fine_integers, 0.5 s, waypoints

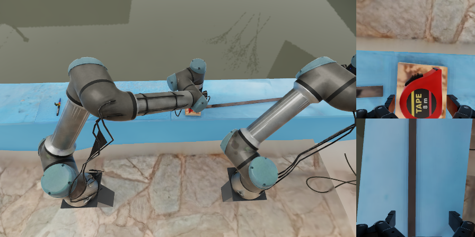R 516 -1028 124, -1 0 -100, -100 -9 1, 87. L 467 -173 45, 0 0 -100, -4 100 0, 84. Camera -179 -41 984, 50 -3 -86, -4 -100 1
51563,-102798,12371,23155,-21147,-28,8678,46740,-17277,4548,587,-31409,59,8443

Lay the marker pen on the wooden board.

51566,-102806,12353,23158,-21146,-35,8724,46661,-15541,10122,604,-31399,71,8738
